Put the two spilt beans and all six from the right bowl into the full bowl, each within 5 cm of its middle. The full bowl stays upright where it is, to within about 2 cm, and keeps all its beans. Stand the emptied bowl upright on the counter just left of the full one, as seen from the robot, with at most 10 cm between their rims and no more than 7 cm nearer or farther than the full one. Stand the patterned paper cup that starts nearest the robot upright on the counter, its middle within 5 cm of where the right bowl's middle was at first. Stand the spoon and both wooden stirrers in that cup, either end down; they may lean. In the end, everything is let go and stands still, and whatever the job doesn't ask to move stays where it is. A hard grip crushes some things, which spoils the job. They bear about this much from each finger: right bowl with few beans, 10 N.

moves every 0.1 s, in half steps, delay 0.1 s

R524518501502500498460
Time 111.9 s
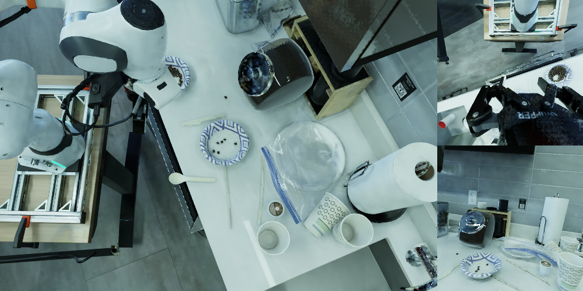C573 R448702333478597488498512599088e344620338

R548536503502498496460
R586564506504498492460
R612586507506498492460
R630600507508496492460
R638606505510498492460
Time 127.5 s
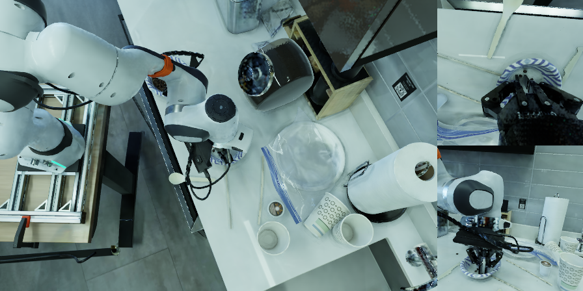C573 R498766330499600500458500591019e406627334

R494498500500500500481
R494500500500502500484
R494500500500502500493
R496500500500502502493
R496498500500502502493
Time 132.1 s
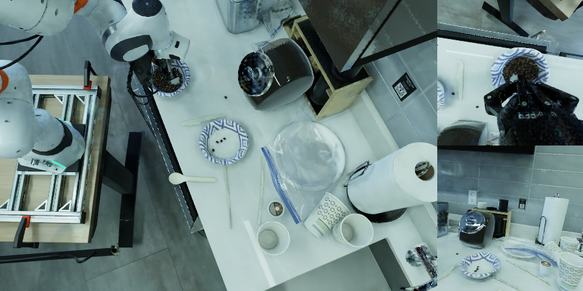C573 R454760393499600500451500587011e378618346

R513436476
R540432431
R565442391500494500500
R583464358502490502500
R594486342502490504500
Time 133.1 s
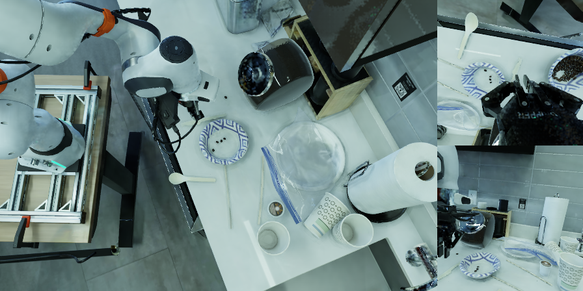C573 R478749353502600499449501586019e379618338

R601518360500486506500
R578534398502488506500
R556550435502490506500
R531546473502492506500
R520534494502492504500
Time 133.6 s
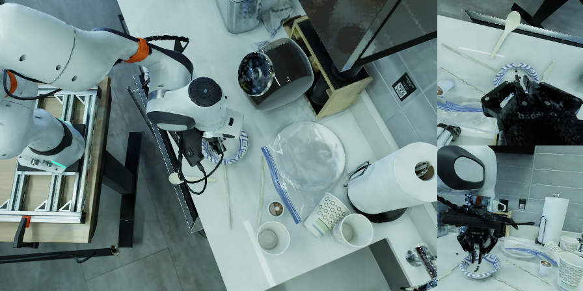C573 R491752331500600499446501584019e392621335

R516518500502492500500
R514508500502492498500
R512506500502494498500
R510506500502494498500
R510508500
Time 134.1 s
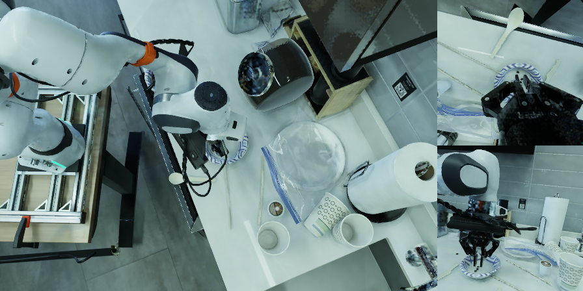C573 R492755331499600499445500583019e395622335

R508508500
R506506500
R504504500
hold
hold
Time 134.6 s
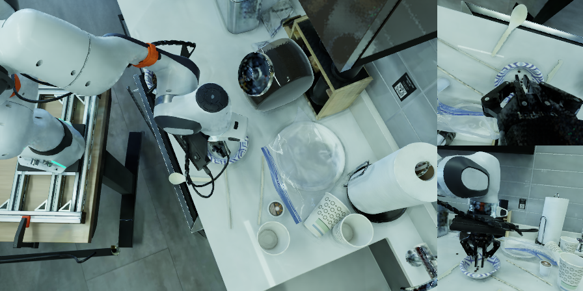C573 R494756330499600499443500582019e397623335

hold
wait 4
R498516502
R498530502
R496540504
R494542504
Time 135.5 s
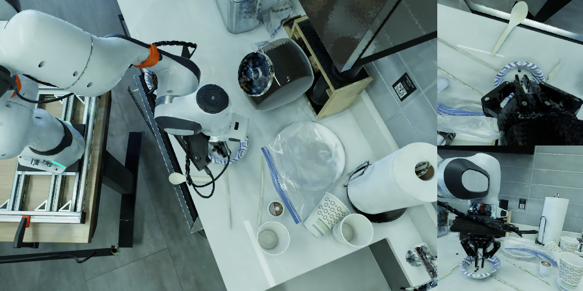C573 R494757331500600500443500582019e398623334

R494538504
R492530502
R492524502
R492522502
R492522502
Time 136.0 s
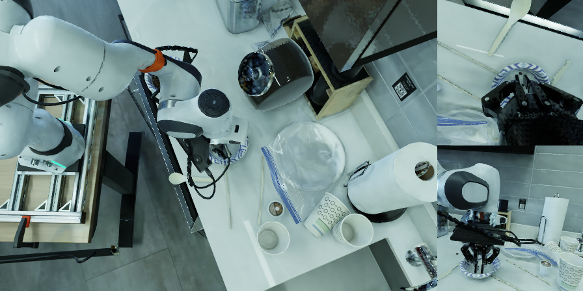C573 R494763331499600500443500582019e402625334

R492520502
R492518502
R492514502
R492510502
R492506500
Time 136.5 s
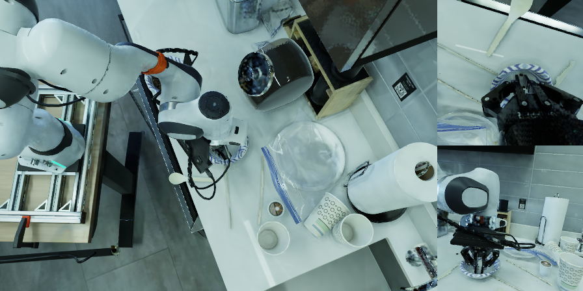C573 R495766331499600500443500582019e404626334

R492504500
R492504500
R492504502
R492502502
R494500500
R494500500
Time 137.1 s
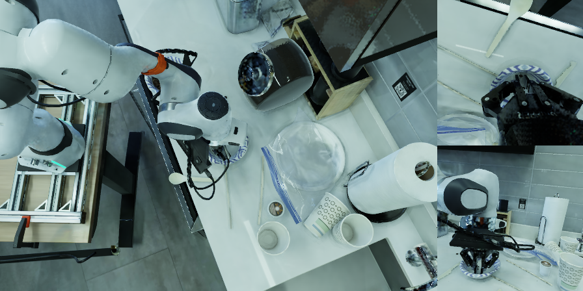C573 R494766331500600500443500582019e404626334

R494500500
R494500500
R494500500
R494500500
R494500500
R496500500
R496500500
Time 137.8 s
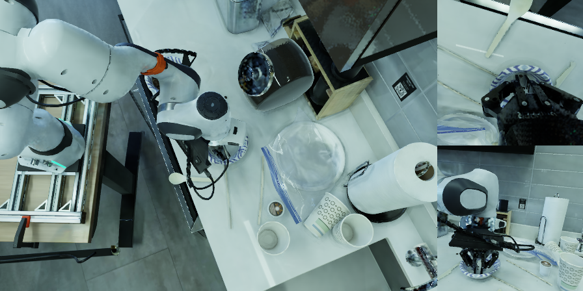C573 R494766331500600500443500582019e403626334

hold
hold
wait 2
R500500500500500502481
R500500500500500502481
R500500500500500502484
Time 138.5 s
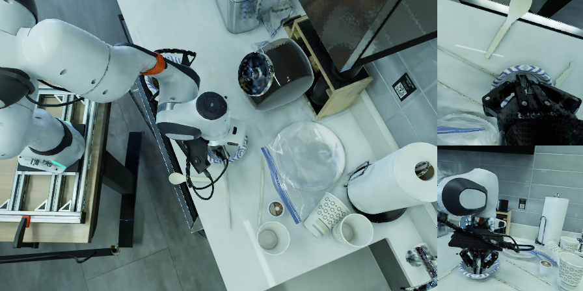C573 R493766331500600500443500582011e403626334

R500500502500500502492
R500500502500500502492
R500500500500500502492
R500464504
R500430506
R479402544500506500492
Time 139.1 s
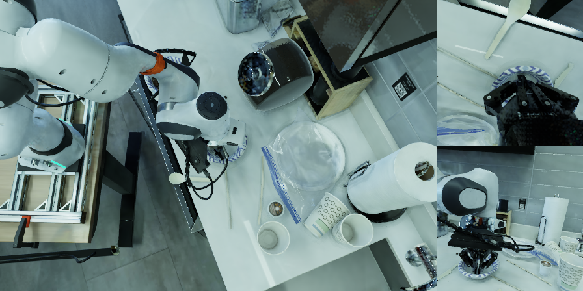C573 R492766331498600500443499582007e402625335

R462384579500510496492
R435408623498514496492
R409440646498516496492
R394468656498516496492
R390484651498518496492
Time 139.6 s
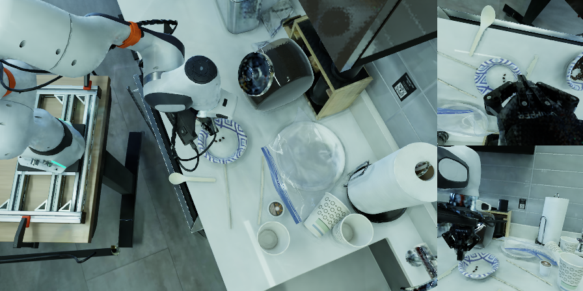C573 R483752349497600500450498586007e388620338

R392488648500520494492
R399488646500520492492
R409486642500520492492
R415486640502520490492
R435506615502516490492
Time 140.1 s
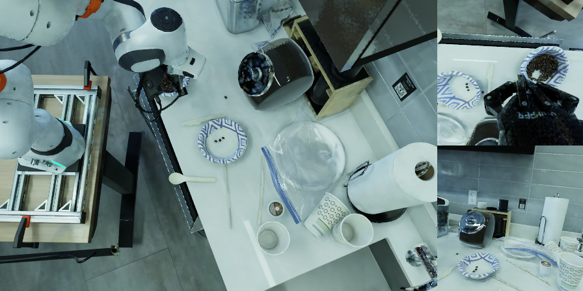C573 R462752379495600498460499592007e376618342

R454526589504512490492
R479544554504508492492
R497556530504506494492
R510544518504504494492
R516528514504500494492
